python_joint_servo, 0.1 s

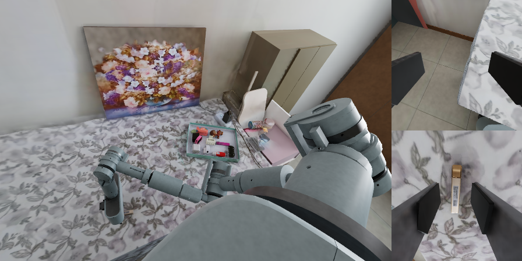R joints 134 -93 -121 -74 15 104 -29, 418 -108 47, -1 -1 -100, 87 -49 -1, 41. L joints -85 -89 105 -118 14 60 -15, 526 399 109, 69 0 -73, 0 -100 0, 88. Base. Head -48 52. Camera 106 -43 862, 37 -56 -74, -72 -67 15
right.servo_j([2.345, -1.618, -2.120, -1.285, 0.261, 1.813, -0.503])
right.gripper.move(0.041)
left.servo_j([-1.479, -1.551, 1.827, -2.065, 0.248, 1.044, -0.268])
left.gripper.move(0.088)
base.move(0.000, 0.000, 0.000)
head.move(-0.838, 0.906)

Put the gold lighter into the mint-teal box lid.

right.servo_j([2.341, -1.618, -2.121, -1.285, 0.261, 1.805, -0.503])
right.gripper.move(0.042)
left.gripper.move(0.087)
head.move(-0.836, 0.906)
